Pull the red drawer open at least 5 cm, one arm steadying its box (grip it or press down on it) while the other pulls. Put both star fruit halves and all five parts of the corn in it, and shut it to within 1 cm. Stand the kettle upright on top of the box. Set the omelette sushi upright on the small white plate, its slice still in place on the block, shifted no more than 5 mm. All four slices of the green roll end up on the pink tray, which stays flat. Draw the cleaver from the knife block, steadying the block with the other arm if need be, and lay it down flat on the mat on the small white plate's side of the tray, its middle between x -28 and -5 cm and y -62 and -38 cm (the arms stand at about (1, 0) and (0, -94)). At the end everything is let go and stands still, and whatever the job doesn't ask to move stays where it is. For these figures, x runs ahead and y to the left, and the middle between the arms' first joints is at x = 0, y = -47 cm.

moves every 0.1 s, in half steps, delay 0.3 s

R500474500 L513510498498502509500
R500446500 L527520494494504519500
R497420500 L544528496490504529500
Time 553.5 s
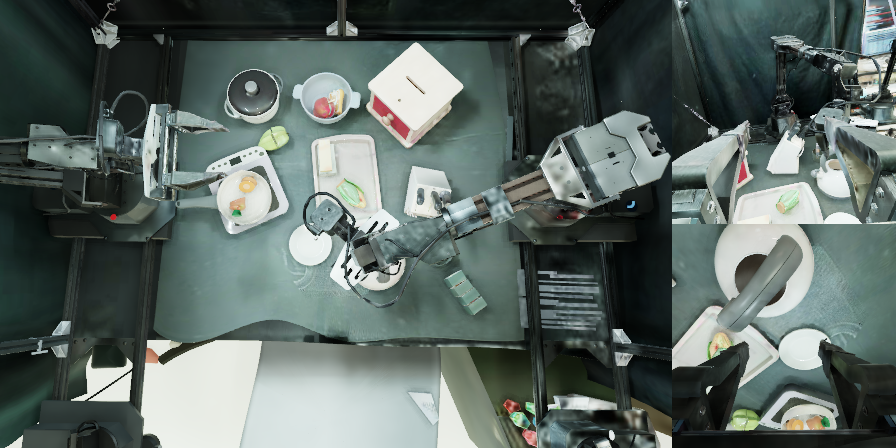C579 R508705276485598511439500421063 L457653308597477496498509400063

R494400498 L553530494489504533500
R494416495498498506500 L539520495493502523500
R500416503498498506500 L538520496494502524500
R506410508498498506500 L542526498490500529500
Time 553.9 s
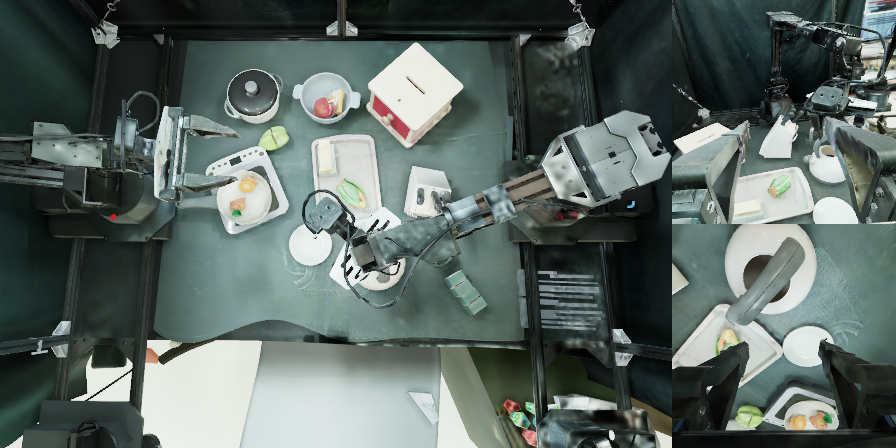C579 R509698277489599512438502422063 L463659307600494495495502400063

R506422505498498509500 L534516501494500522500
R525438520496500507500 L528514501495498520500
R544448534496502504500 L530518503497496521500
R552454541 L533518502494496522500
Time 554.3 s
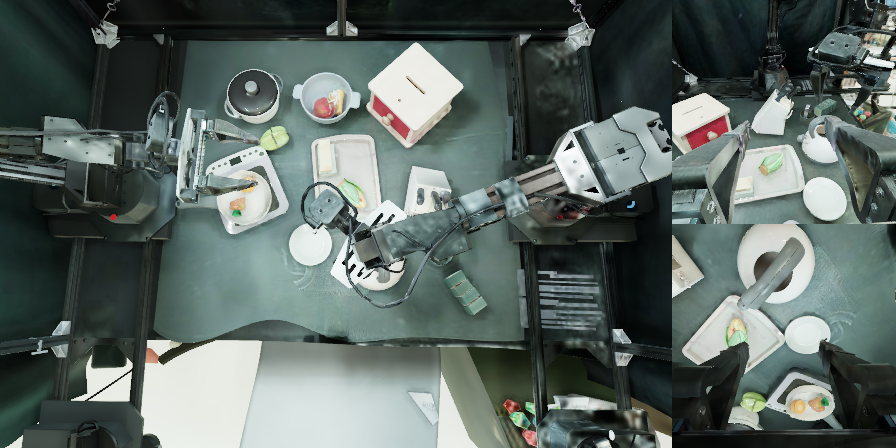C579 R511687277489599512438502421063 L469666307599511495495495400063

R558466543496502502500 L530518503495496520500
R565476544497502500500 L527518506495496520500
R568478547496504502500 L529518507495494520500
R547484534 L521510503496496513500
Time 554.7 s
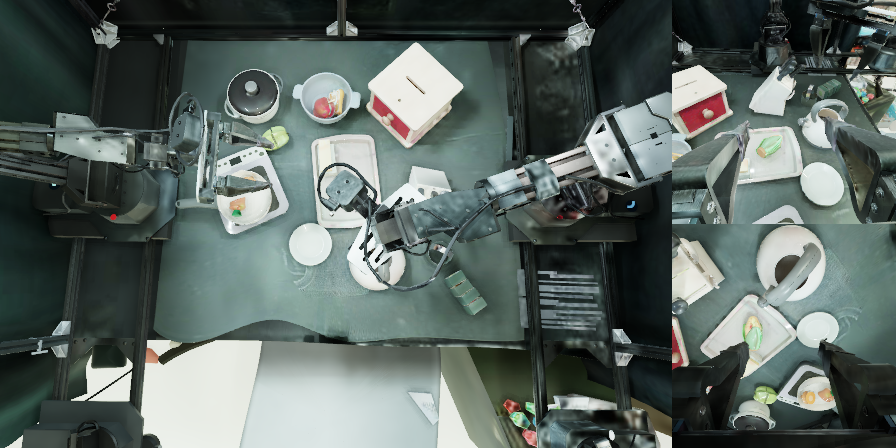C579 R517682282488599510437501422063 L473671308597524497499492400063

R546486536 L520508505498496511500
R553488542497500500500 L520510507498494514500
R561486549497502500500 L523514510497492519500
R543490539 L519504506498494511500
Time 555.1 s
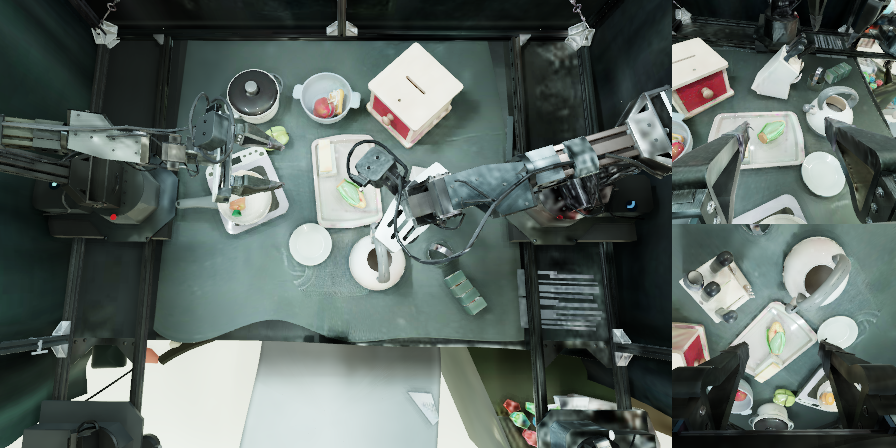C579 R528679289489599509435500424063 L477676309593536500504489401063

R541494542499502499500 L517506507498492511500
R544498553497502497500 L520508510498490514500
R550498564 L522512514501488517500
R534498546 L519502509502492510500
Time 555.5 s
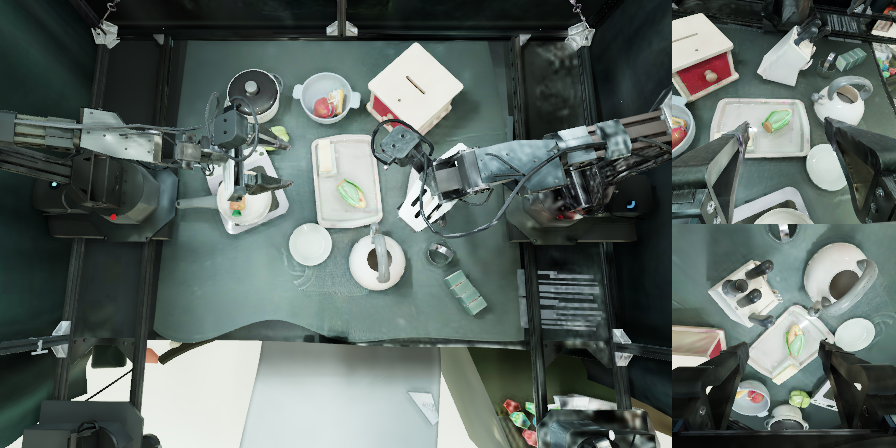C579 R537678297490599508434499425063 L479681311589546504510488401063

R527502548499502499460 L516504509502492510500
R528506559497502497460 L519506514502490513500
R530506575497504497460 L519510517501486514500
R520504555497504500470 L516502512502490507500
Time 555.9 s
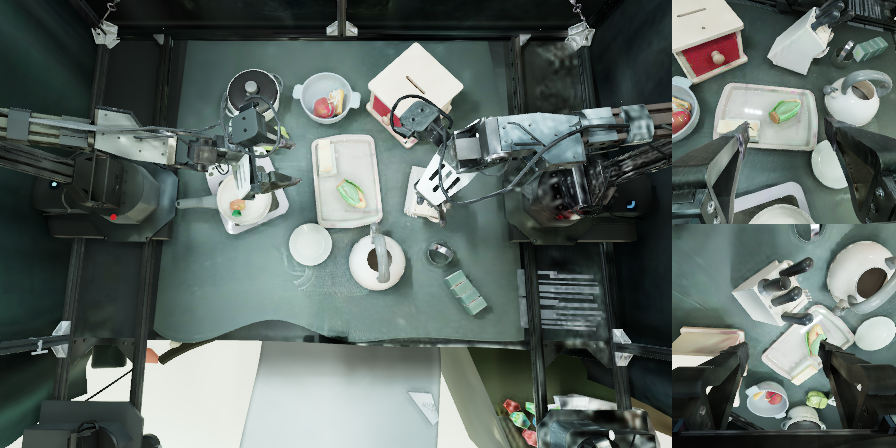C579 R544678306491599507433499426057 L482685314583555509519488402063

R513508554499504499483 L516500512503490508500
R508510563499502499500 L517500517505488510500
R507514579497504497500 L517504520503484511500
R505512558 L515498513502490507500
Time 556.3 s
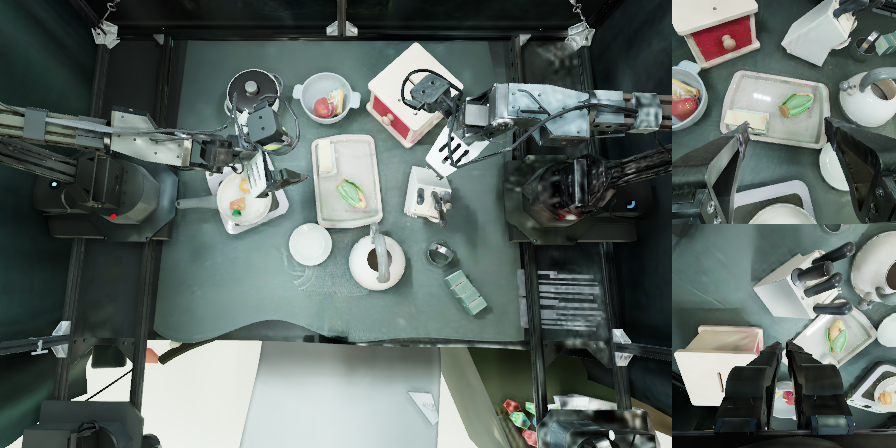C579 R548679317492600506431499427001 L484689317576563515527490404063

R502516558 L515496513505490507500
R501518562497500497500 L517498517505486507500
R502520579497504497500 L517500523506482508500
R499514558 L515494516504488504500
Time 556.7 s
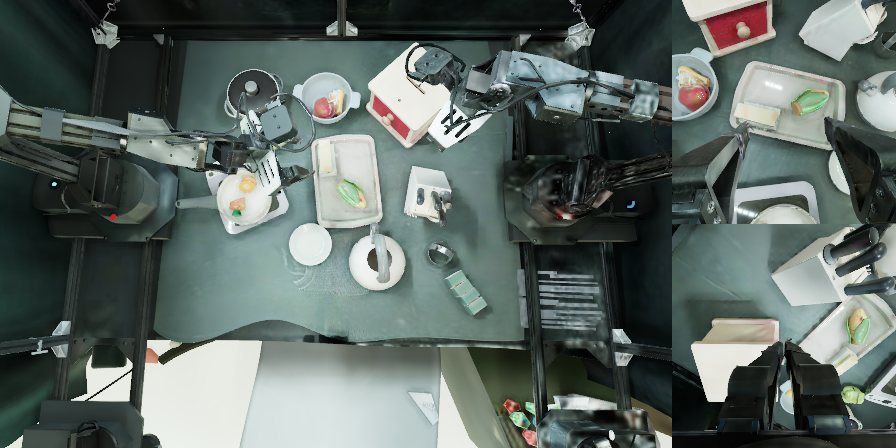C579 R550680329493600505430499429000 L485692320569569522536494407063

R496510558499502499500 L510488506
R492510566499500499500 L507484501
R495512584497504500500 L508482497
R494508561 L507482498
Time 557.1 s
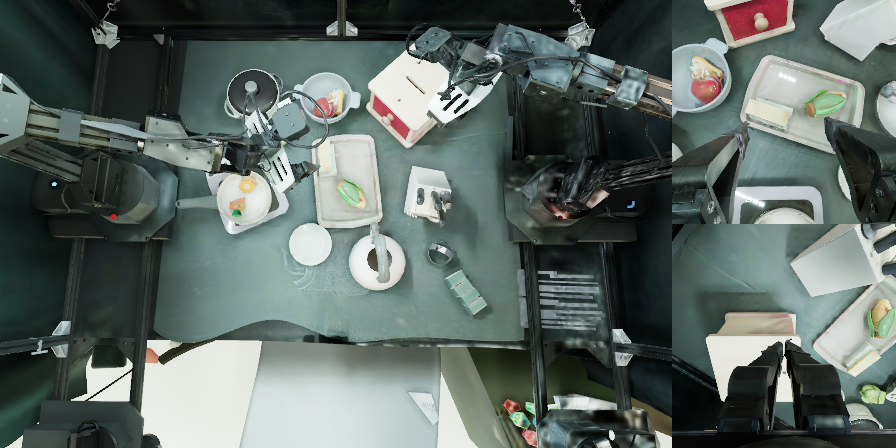C579 R551684340496600503429499430000 L487695323562573530545499411063

R495508560497502500500 L507482498
R492508566499500499500 L506482500
R496508571 L503488500
R497508564500504500500 L501490499
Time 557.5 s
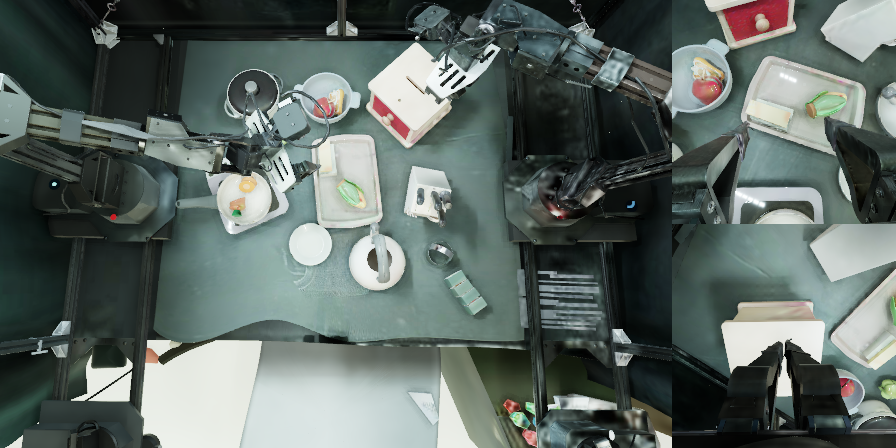C579 R552686351497600502427499432000 L487695323562572530545499411063

R496504553 L501492499
R494504543499500501500 L501494499
R495502536
R493500529
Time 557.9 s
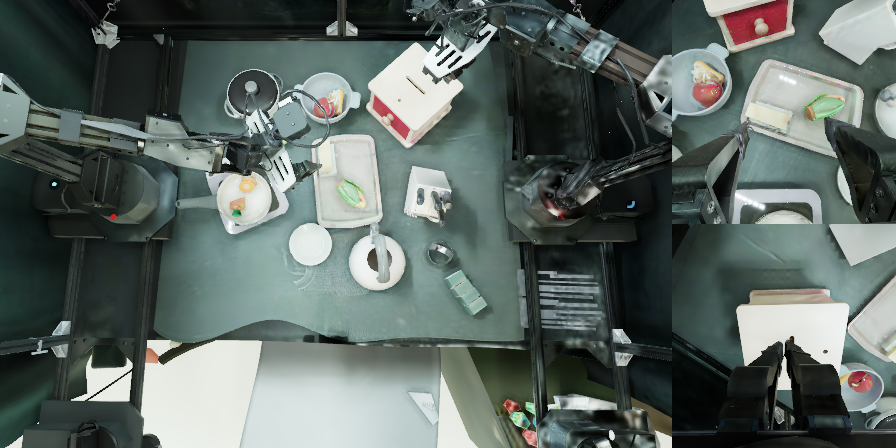C579 R552688361498600501426499433000 L487694323563572530544499410063

R494500524
R496500523500500500500
R496498523
R494498522
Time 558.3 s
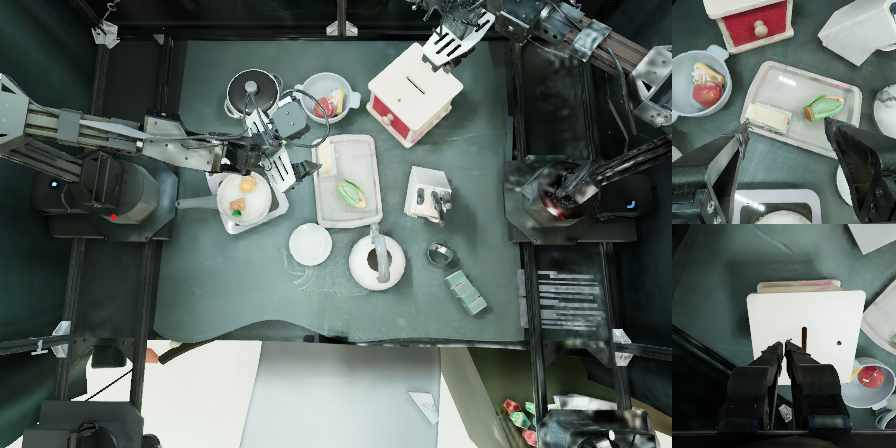C579 R552689367498600500426499433000 L488693323563571530544499410063

R495498520
R494498516
R494496510
R495496506
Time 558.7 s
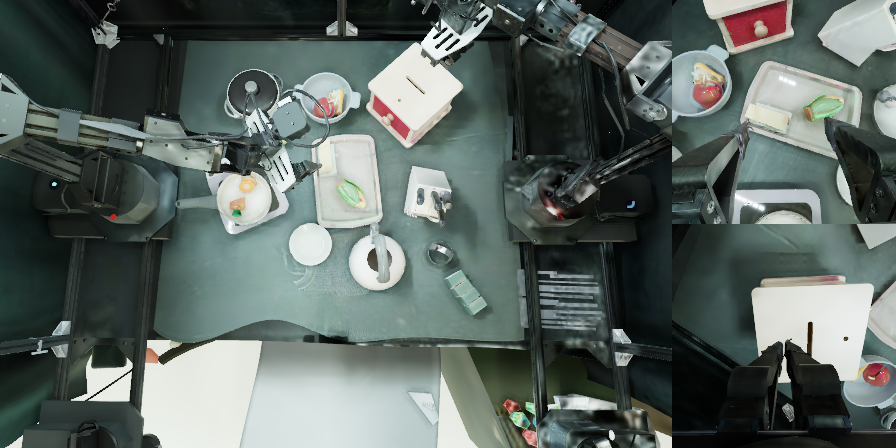C579 R552690369499600500425499433000 L488693323563571530544499410063

R495496506
R495496506
R495496506
R496496504
R499498504
hold
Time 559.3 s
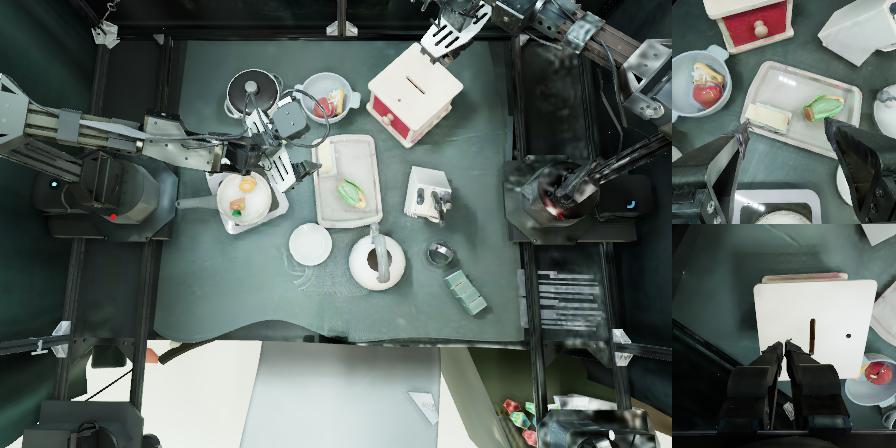C579 R552690371499600500426499433000 L488693323563571530544499410063

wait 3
R497526500 L516512515501498501484
R494554500 L533522526501494501484
R496570499 L548538540500492503491
R498570496 L555546552500490503500
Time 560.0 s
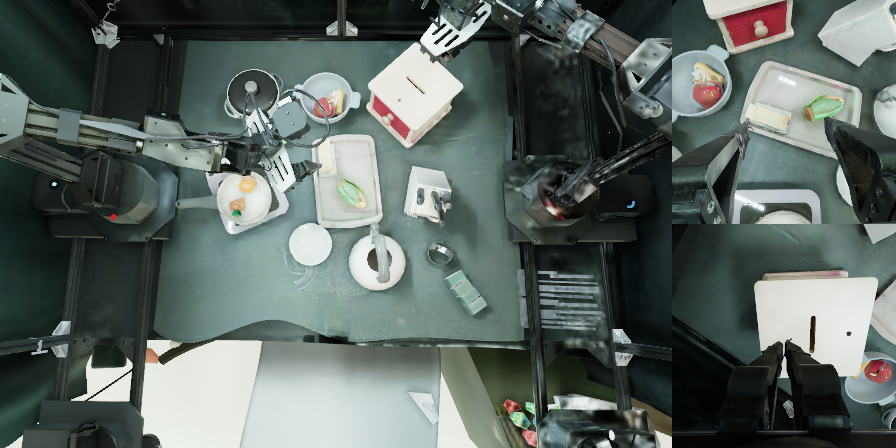C579 R552690371498600500426499433000 L488693323564571530544498410060

R498560493499498499500 L552544549500490503500
R500550492 L552542549500490503500
R500540492 L554544548500490503500
R504536490 L553544552500490503500
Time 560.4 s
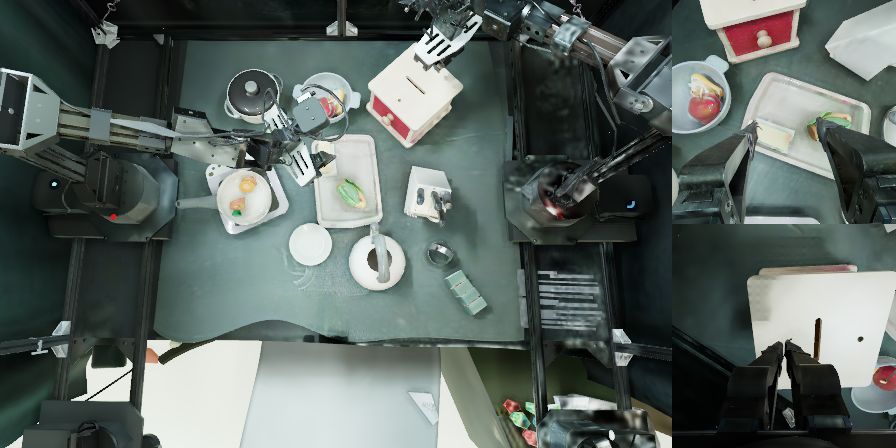C579 R550699373497600501426499433000 L496698328562571533548499412048

R502532491 L553546552502490504500
R502532491 L556544555500490503500
R504532490 L553544552500490503500
R504524490 L553546552500490503500
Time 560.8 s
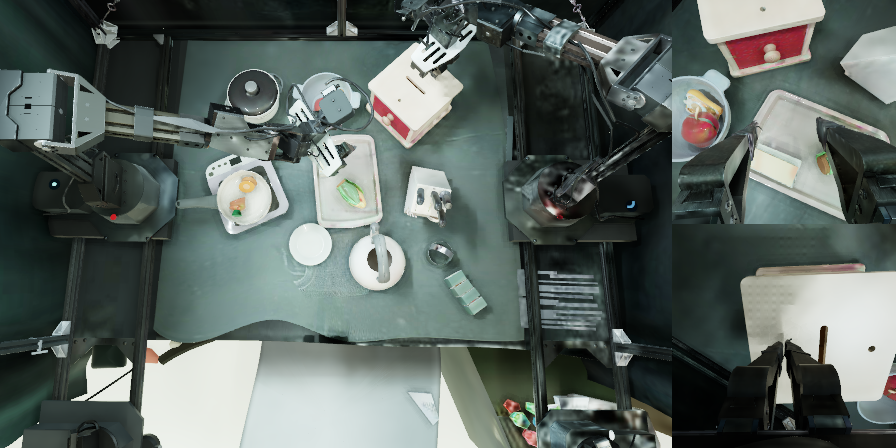C579 R550705373497600501426499433000 L506704335560572536552499415048

R504524490 L550544550500490503500
R504524490 L541536544500492503500
R504522490 L532534539500494500500
R504522490 L526534534
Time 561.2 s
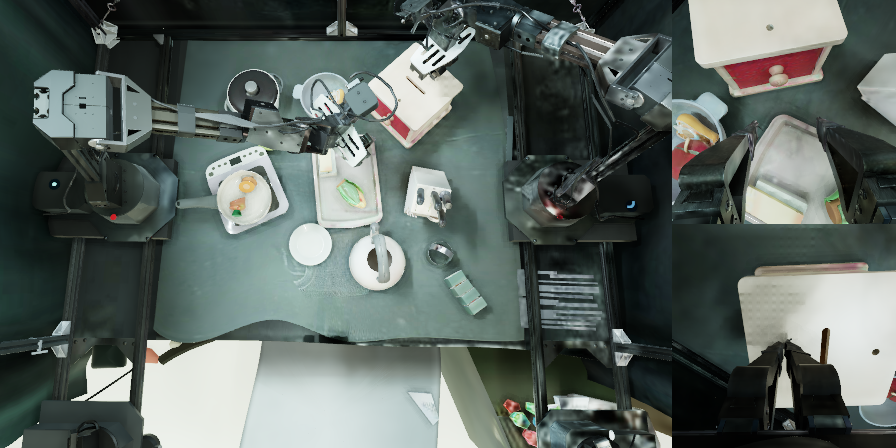C579 R550707373497600502426499433000 L516711343557572539556500417048

R504520490 L522530530
R504520490 L514518523
R505522488496498496500 L508514521
R504522490 L510514519
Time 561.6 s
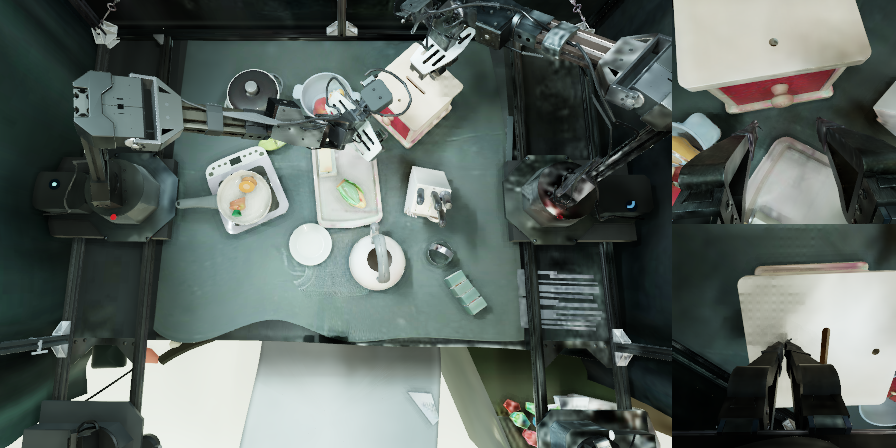C579 R550707373496600502426499433000 L523717348556573540558500419048

R504522490 L508514518
R504522490 L505514518
R505522488 L507514519
R505522488 L505514521
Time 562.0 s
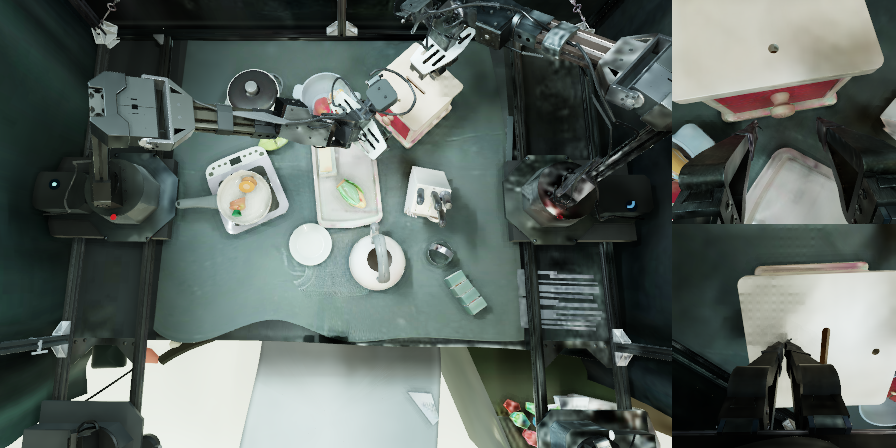C579 R550707373496600502426499433000 L525720349556573540559500419048

R504522490 L505512518
R505522488 L502506515
R505522488 L499504513
R505522488 L498500514
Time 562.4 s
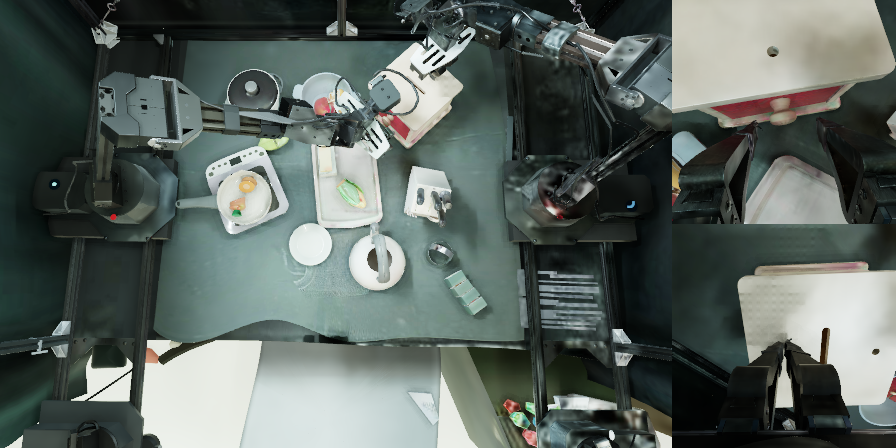C579 R550707373496600502426499433000 L527723351556573540559500419048

R505522488 L498500511
R505522488 L498498511
R505522488 L495500512
R505524488 L496500510
R505522488 L499500504
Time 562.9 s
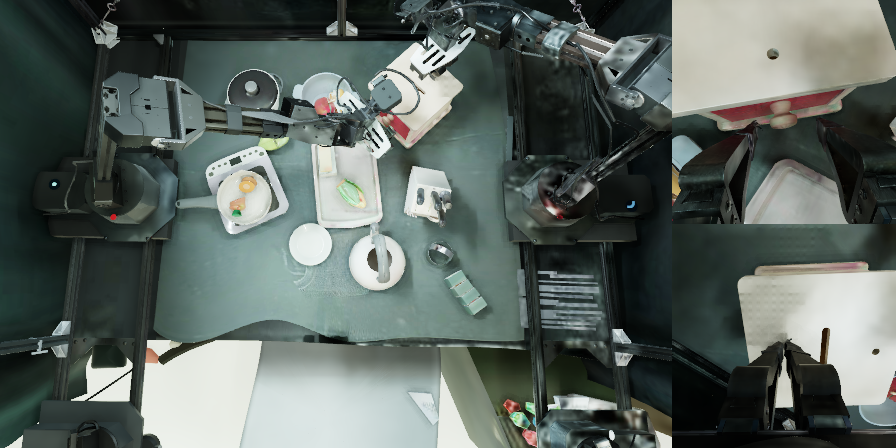C579 R550707373496600502426499433000 L527723351556573540559500419048

R505522488
R505522488
R505522488
R505522488496498496500
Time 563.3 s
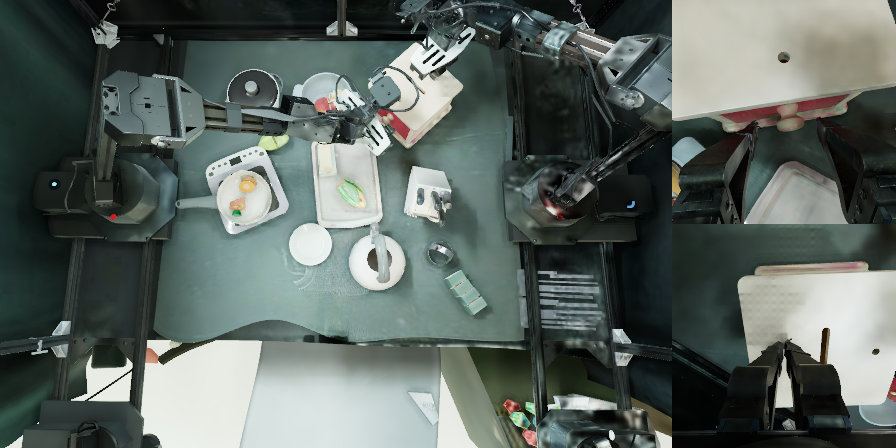C579 R550707373496600502426499433000 L527723353555573541559500419048

R505522488
R505522488
R505522488
R505522488
R505522488 L503502503
R505522488 L506504502
R505522488 L506504505499498501460
R505522488 L504500504500498500460
R505522488 L500500506500498500466
R504522487 L500500503500498500477
R504522490 L499500504500498500477
R505522488 L502498504500498500477
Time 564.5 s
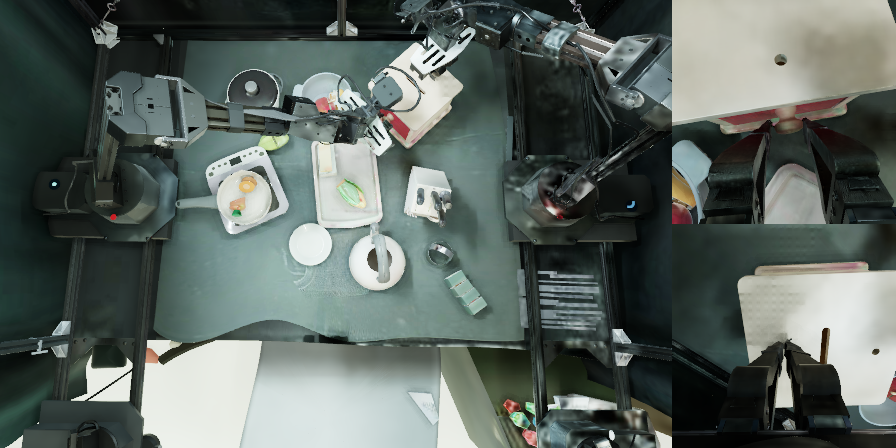C579 R550707373496600502426499433000 L528724353555573540559500419023

R505522488 L484500488
R505522488 L470498471
R506522490 L452496455
R505522488 L441500442
R504522487 L458498460
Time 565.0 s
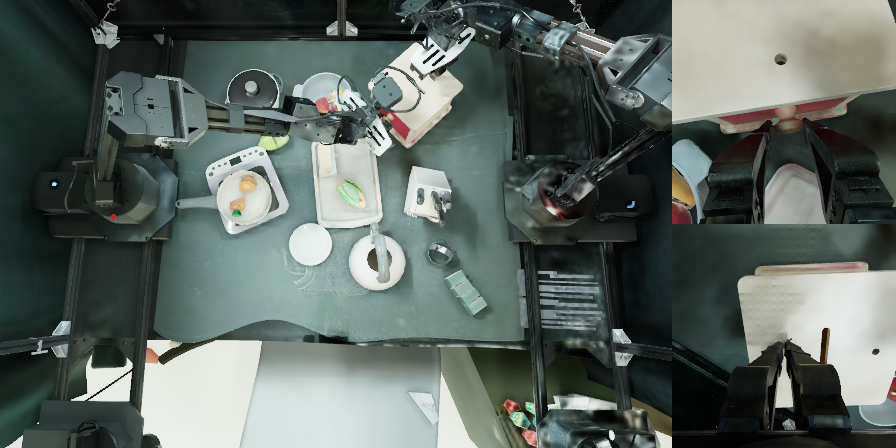C579 R550707373496600502426499433000 L527724352555573541560500420023

R505522488 L461498463
R505522488 L458500463
R505522488 L458498460
R504522487 L469500472
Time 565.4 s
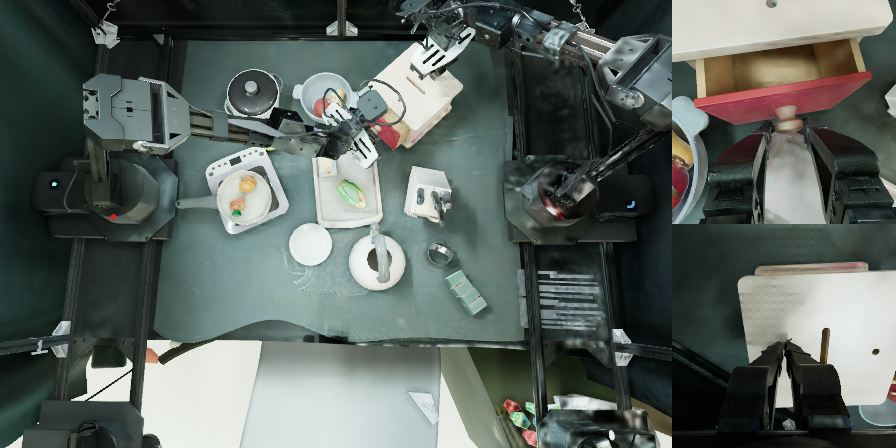C579 R550707373496600502426499433000 L520724345555573541560500420023

R505522488 L473502476
R506522490 L473500476
R505522488 L475498477
R505524488496498496500 L475500477
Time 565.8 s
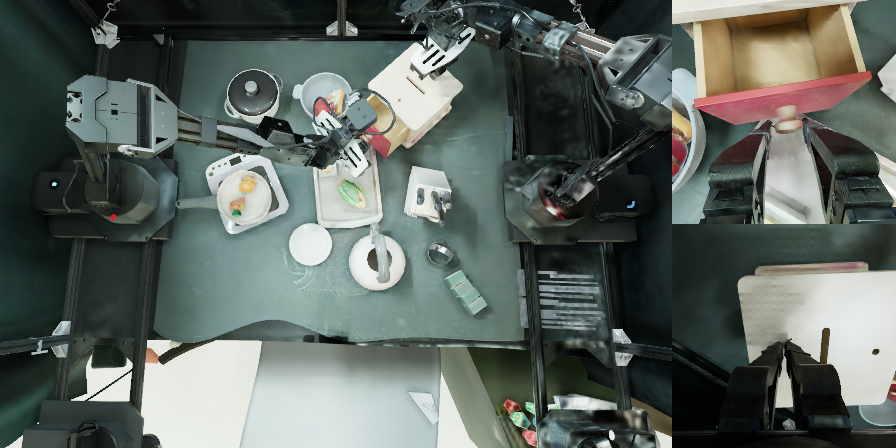C579 R550707373496600502426499433000 L515724341555573541560499420023

R504522487 L479500479
R505522488 L478500480
R505522488 L478502480
R505522488 L479500484
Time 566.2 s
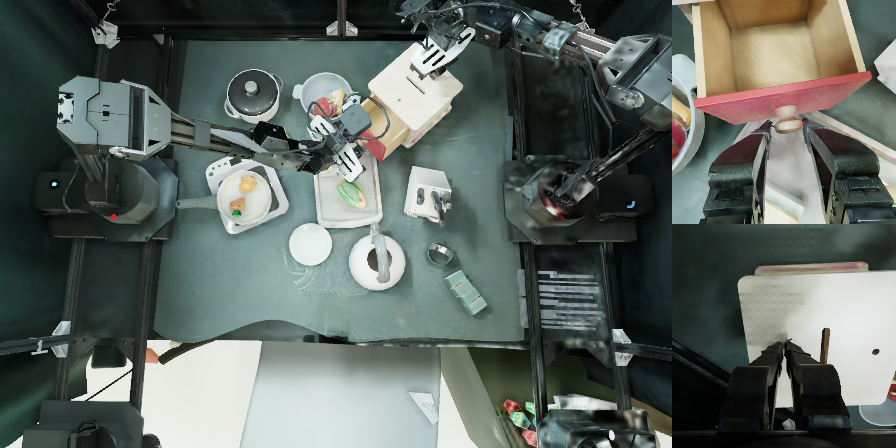C579 R550707373496600502426499433000 L513724338555573541560499420023

R505522488 L485500487
R505522488 L488500489
R505522488 L488504489
R505522488 L488502492
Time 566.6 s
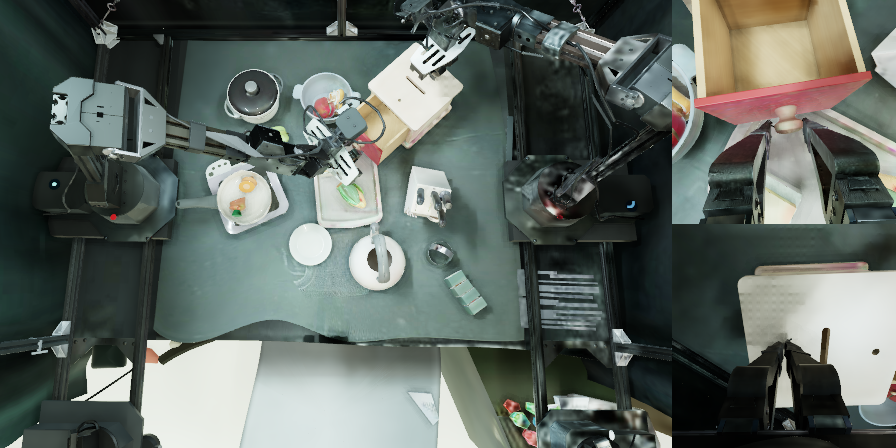C579 R550707373496600502426499433000 L511724336555573541560499420023

R504522487 L490502491
R504522490 L493500493
R505522488 L496500496
R505522488
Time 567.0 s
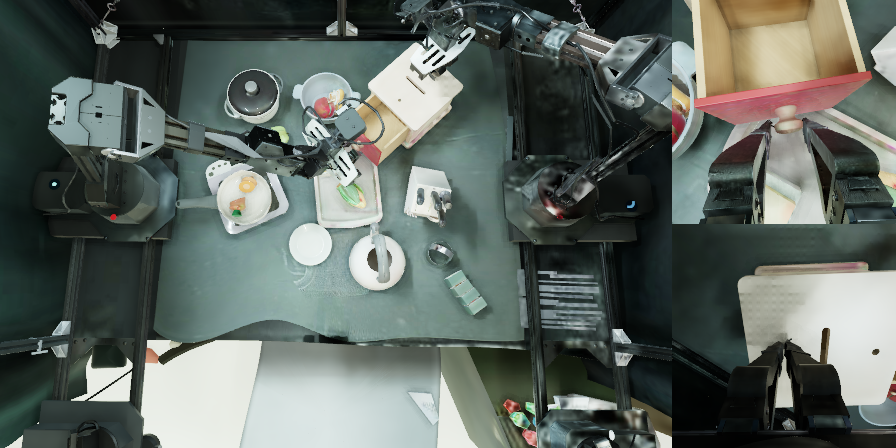C579 R550707373496600502426499433000 L510724336555573541560499420023

R505522488
R505522488
R505522488
R505522488
R504520490
R504522487
R505522488
R505522488
R505522488
R505522488
R504520490
R504520490
R505522488 L500500500500502500515
R505522488 L500500500500500500515
R505522488 L500500500500500500512
R505522488
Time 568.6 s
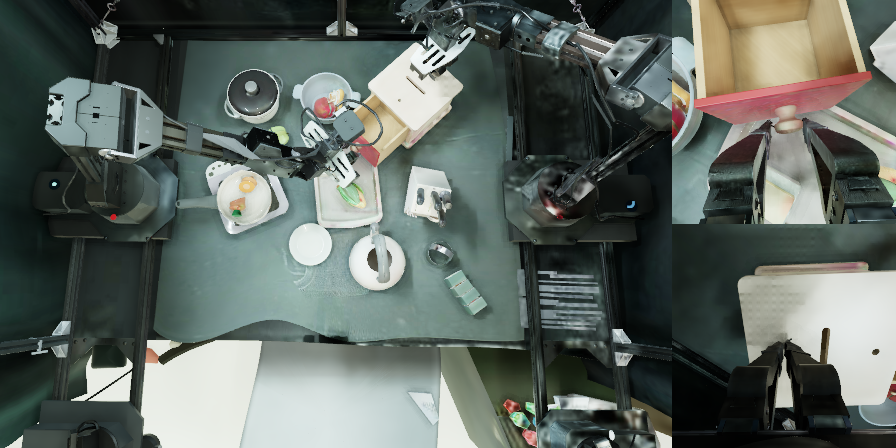C579 R550707373496600502426499433000 L509724335555573540560500420023

R505522488
R505522488 L503498500
R505522488 L504498498
R505498488496494496500 L490474491
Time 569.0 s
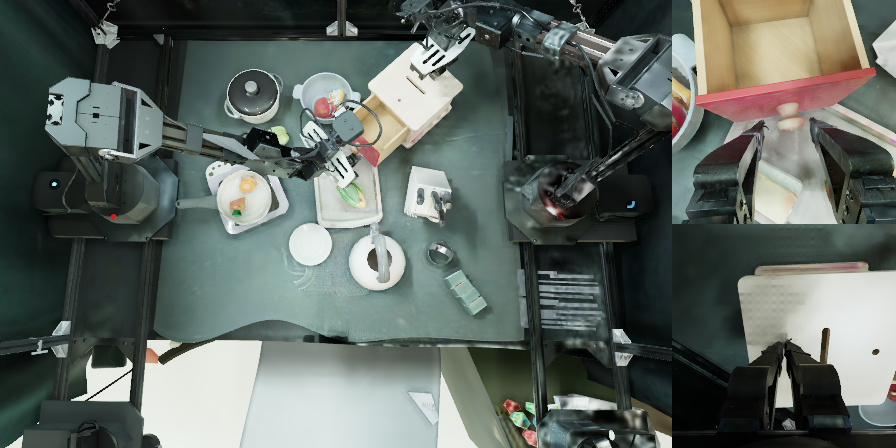C579 R550707373496600502426499433000 L509724335554573541560500420036

R504474490497490497500 L478450480
R512450481497484497540 L474446472499494499521
R516428479499482499540 L478458464496486499521
R514424481501484501540 L484474467496486502512
R525434469503486503530 L493486475494480500500
R540444455501484501517 L499492486493472499500
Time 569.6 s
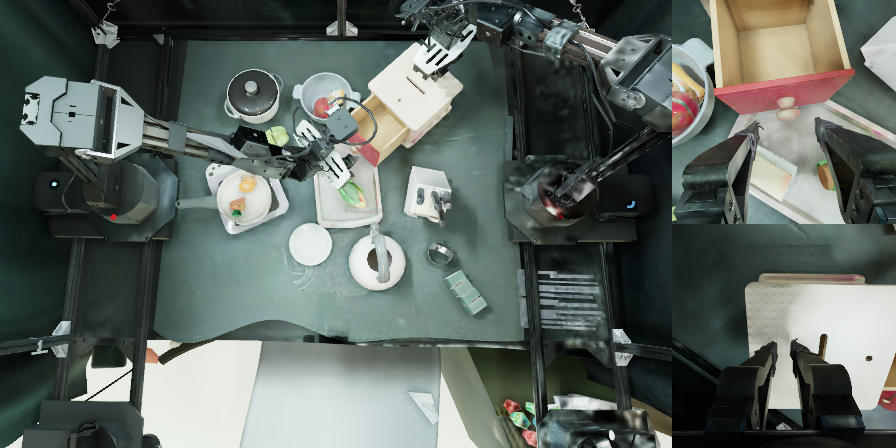C579 R552702371499600499432499427031 L505716332554573542563499422055

R544452451501486501506 L505494488493470499500
R551462443500486500500 L506502487492470500500
R555468439499484499500 L508508485492468503500
R555472442499484499500 L506510484492470503500
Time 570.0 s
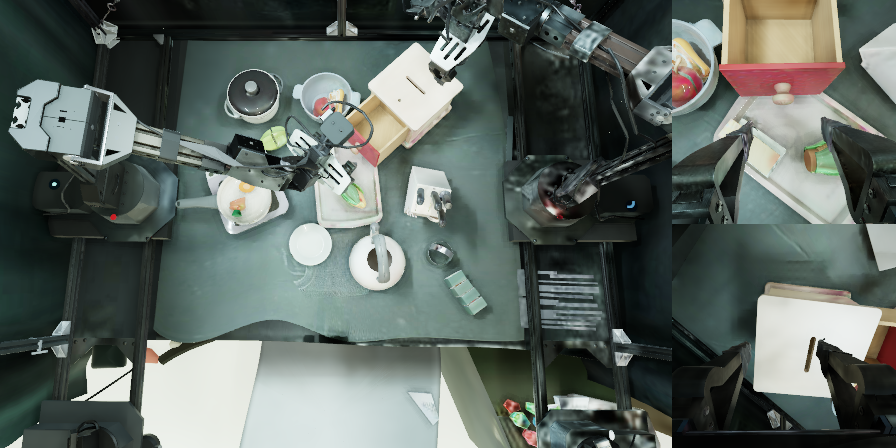C579 R556692367498600500437499422060 L504714329548575546572496430057

R555474439499484499500 L506510484493470502500
R556474437499484499500 L506512484493468502500
R552474442499484499500 L509512484493470502500
R553476440499484499500 L509512484493470502500
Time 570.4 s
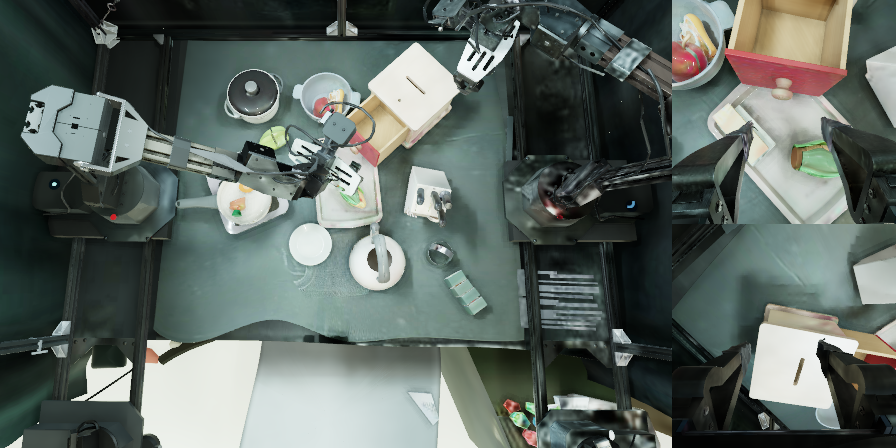C579 R566685358498600500445499417060 L504713326538578550585493447057

R555478439497484497500 L509512484493468502500
R552478442497484497500 L508512485493470502500
R553480443497484497500 L509512481490466502500
R552482442497486497500 L509512478490462502500
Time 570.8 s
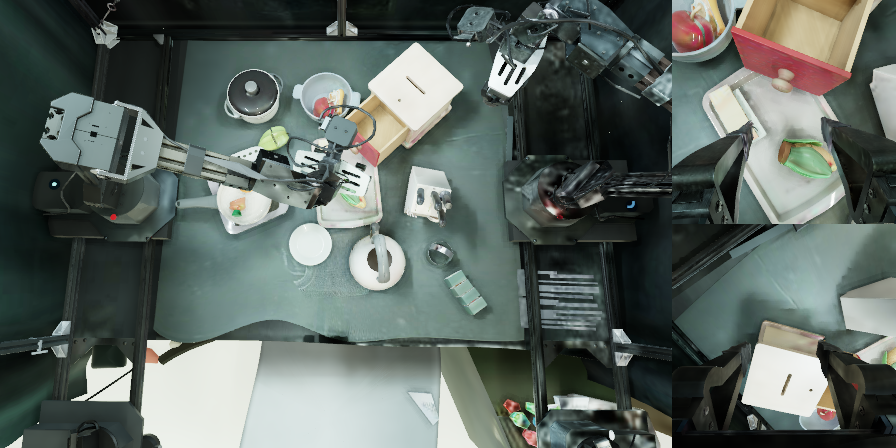C579 R574680350497600501452500413060 L505714324529580553592491463057

R536490457497490497500 L506512484493472502500
R517500475497494497500 L507510480493472502500
R505508488496496496500 L510512480492464503500
R502508491496496496500 L509512478489458503500
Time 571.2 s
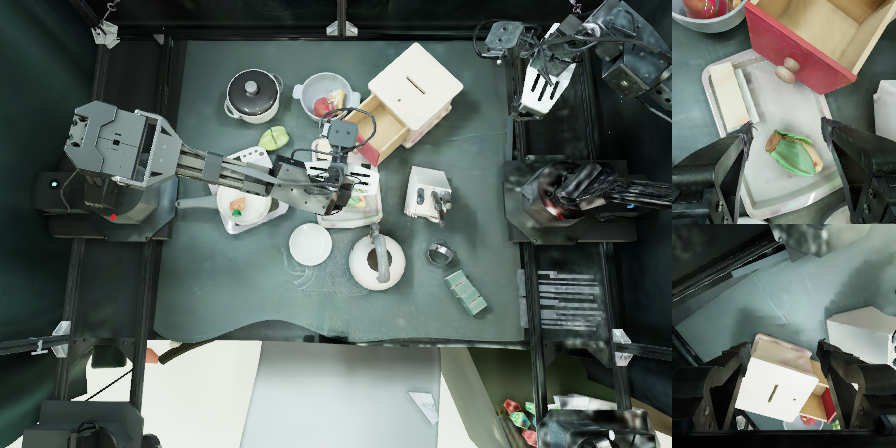C579 R583674341497600502459500409060 L506715322517583553598490483057

R502510491496496496500 L508512475489456503500
R501510493 L508512475490454502500
R501508496 L509512478490454502500
R500506497 L509512478489454503500
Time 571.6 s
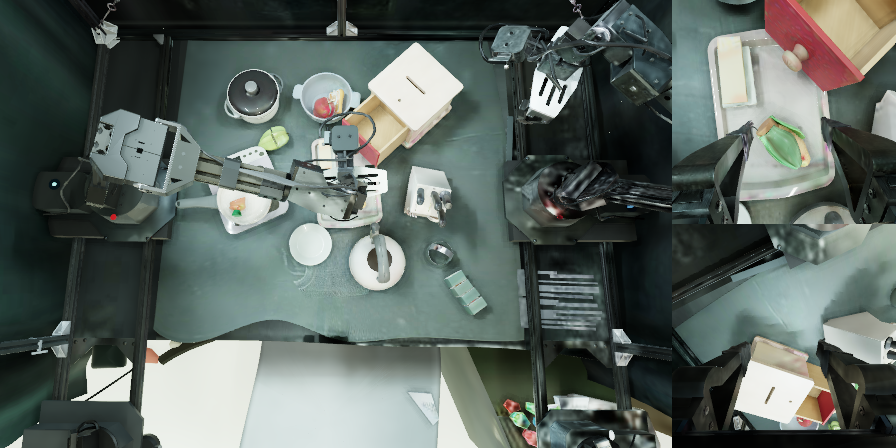C579 R584674339497600501460500408060 L507716318505587550599490506057

R500504497 L507512477489454503500
L505510488493470502500
L505508494493474502500
L507506495493470502500
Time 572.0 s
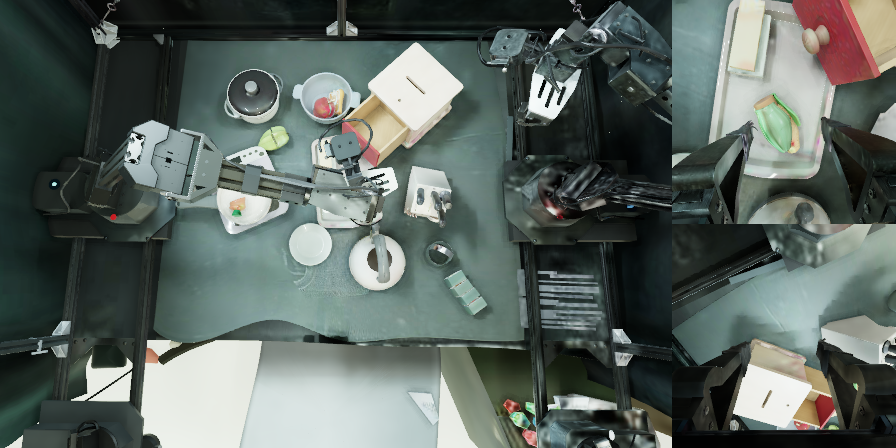C579 R584675339498600500461499408060 L509717313492590543594492534057

L505508497493468502500
L505508497493468502500
L505510494493466502500
L505508494493468502500
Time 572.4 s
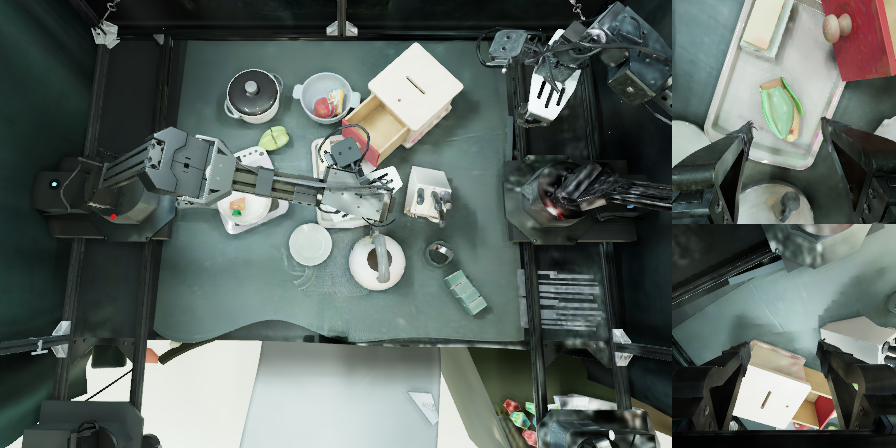C579 R584675339499600500461499408060 L509718310484592537587495550057

L501506499496480502500
L500504506497490503500
L500504508
L500506508
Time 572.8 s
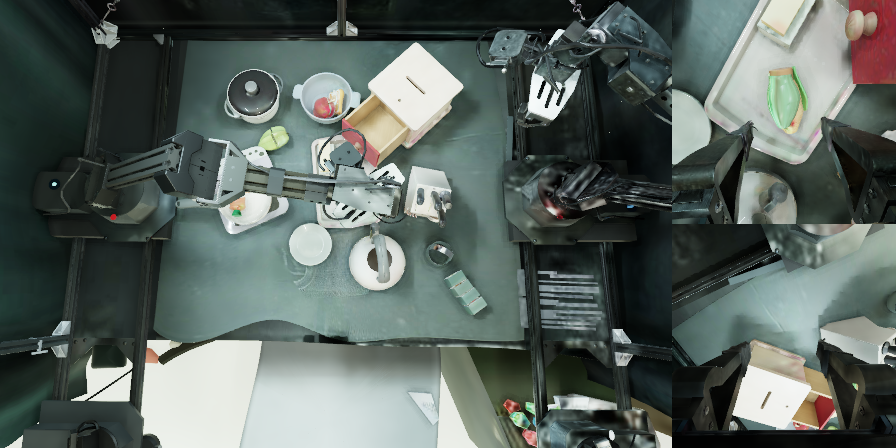C579 R584675339499600500461499408060 L510718308478593530577497564057

L500506508
L500504508
L500504506
L500502503
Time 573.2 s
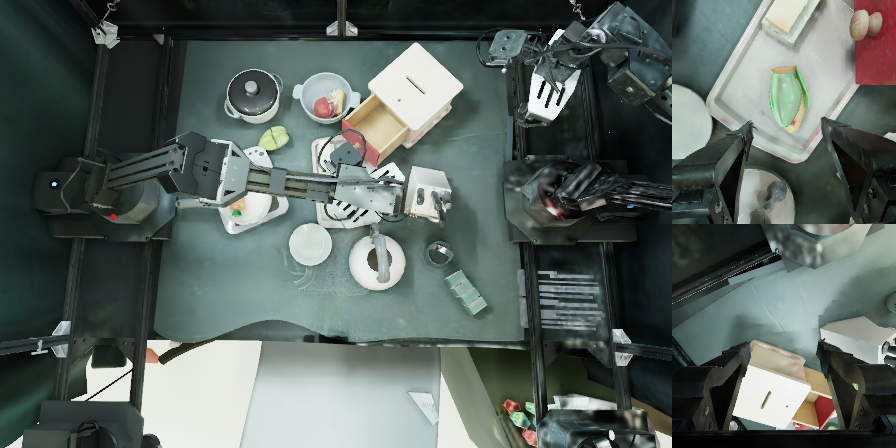C579 R584675339499600500461499408060 L510719308477593528576499566057

hold
hold
hold
L497518503500498500500
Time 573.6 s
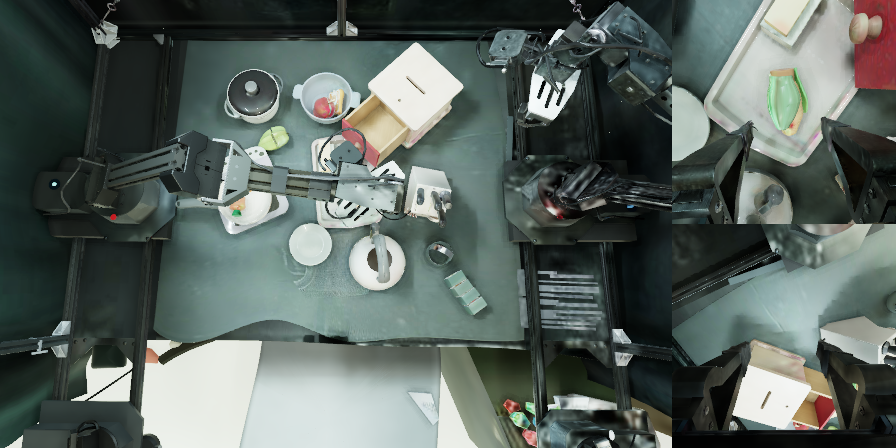C579 R584675339499600500461499408060 L510719309476593528575499567057

L498534506501494499500
L493548507
L489552509
L488544508
L490530505
L492524503
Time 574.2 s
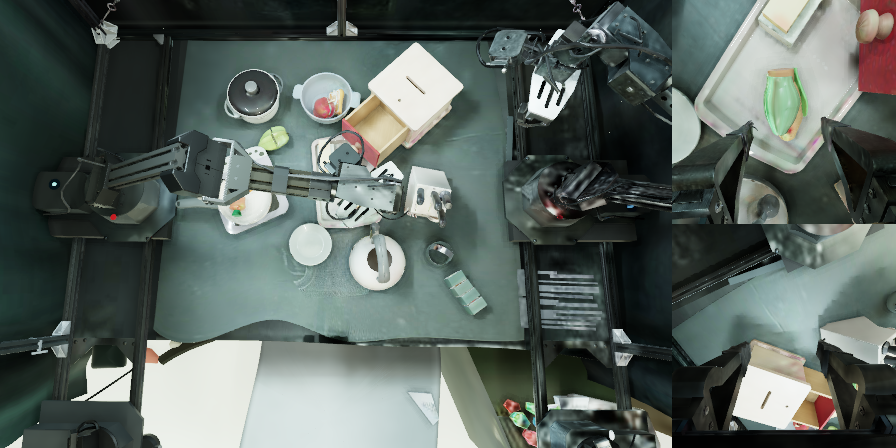C579 R584675339499600500461499408060 L510724309477593528573497568057

L490524505
L490526505
L492524506
L492522506
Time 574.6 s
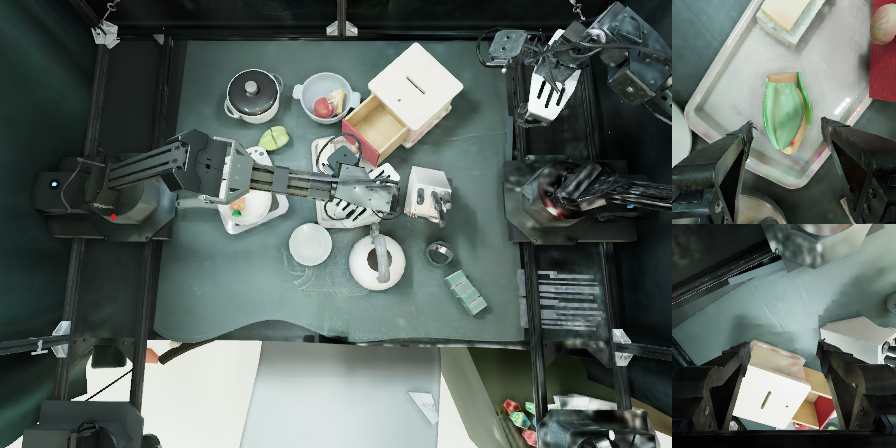C579 R584675339499600500461499408060 L510729310477593528573497568057

L490524505
L490522505
L492516503
L492510503
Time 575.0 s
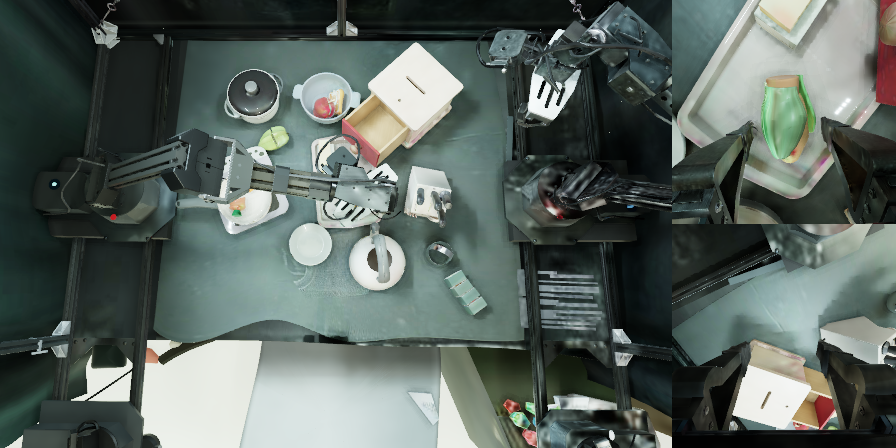C579 R584675339499600500461499408060 L509732311477593528573497569057

L493508502
L494506500
L495506503
L495506503
